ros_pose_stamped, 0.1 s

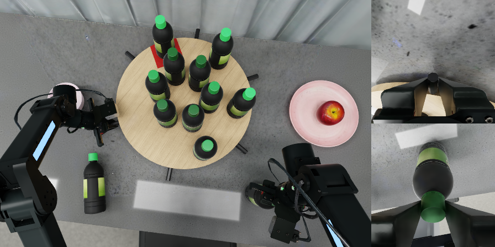R 228 -225 177, -26 9 -96, -32 -95 0, 29. L 461 254 28, 2 -52 -85, 93 32 -18, 16. Camera 314 1 853, 18 1 -98, 0 -100 -1
right_pose: {position: {x: 0.2282, y: -0.2251, z: 0.1767}, orientation: {x: -0.977, y: 0.161, z: 0.139, w: 0.021}}
right_gripper: {position: 0.0285}
left_pose: {position: {x: 0.4610, y: 0.2543, z: 0.0283}, orientation: {x: 0.540, y: 0.796, z: -0.220, w: 0.162}}
left_gripper: {position: 0.0157}

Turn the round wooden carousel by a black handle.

right_pose: {position: {x: 0.2300, y: -0.2261, z: 0.1767}, orientation: {x: -0.977, y: 0.163, z: 0.134, w: 0.018}}
right_gripper: {position: 0.0000}
left_pose: {position: {x: 0.4574, y: 0.2522, z: 0.0263}, orientation: {x: 0.535, y: 0.799, z: -0.222, w: 0.159}}
left_gripper: {position: 0.0016}
